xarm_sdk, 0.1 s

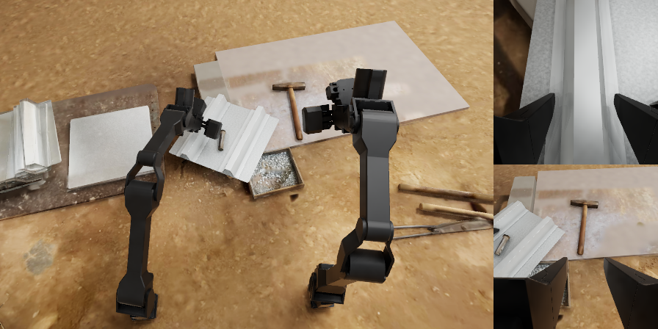R 388 -282 337, 74 8 -67, 10 -99 0, 34. L 603 89 60, 56 -27 -79, -45 -89 -1, 56. Camera -119 -40 925, 53 -2 -85, -6 -100 -1
right.set_servo_cartesian([388.2, -281.6, 337.4, 179.8, -47.8, 6.2])
right.set_gripper_position(335)
left.set_servo_cartesian([603.3, 88.9, 60.5, -179.5, -38.2, -26.8])
left.set_gripper_position(554)

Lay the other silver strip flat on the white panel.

right.set_servo_cartesian([388.2, -281.6, 337.5, 179.7, -47.8, 6.3])
right.set_gripper_position(333)
left.set_servo_cartesian([599.7, 90.3, 77.2, -179.6, -37.9, -26.8])
left.set_gripper_position(552)
